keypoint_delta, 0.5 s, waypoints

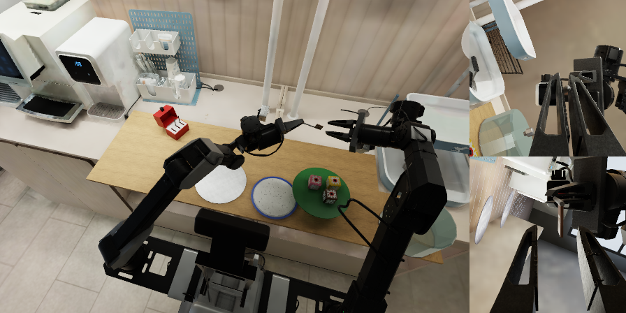R 294 560 504, -82 30 48, -38 34 -86, 26. L 208 573 542, 92 -17 35, -3 -93 -37, 3. Camera 904, 0 82 58, 100 0 0

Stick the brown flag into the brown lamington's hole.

R472509510496499495500496502 L501500500499504501499496498
